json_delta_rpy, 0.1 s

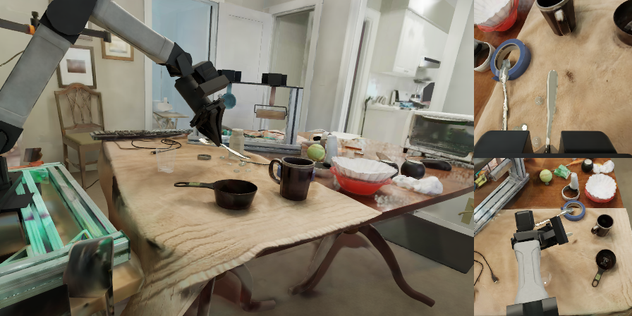R 504 38 83, 50 -49 -71, -87 -35 -36, 4. Camera 204 -655 232, 45 86 -25, 89 -45 8

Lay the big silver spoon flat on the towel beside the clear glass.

{"arm": {"position": {"x": -4.8, "y": 6.0, "z": -0.3}, "rotation": {"roll": 0.1, "pitch": -0.1, "yaw": 0.1}, "grip": 0.00}}
